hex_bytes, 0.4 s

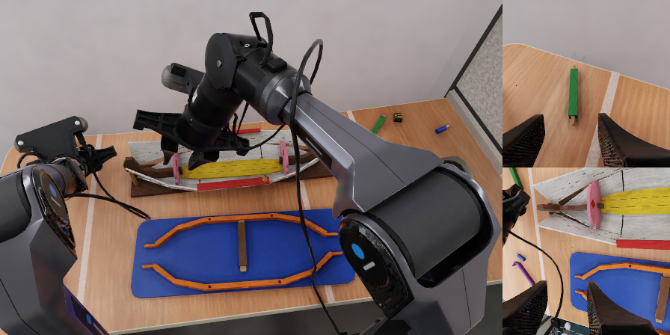R -113 453 326, -45 89 2, 89 45 5, 34. L -368 599 425, -36 66 66, 88 0 48, 46. Camera 646, 0 83 56, 100 0 0

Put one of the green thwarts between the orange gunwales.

8088097FE7FB7FC80BA578277E297780B8017F1BD4
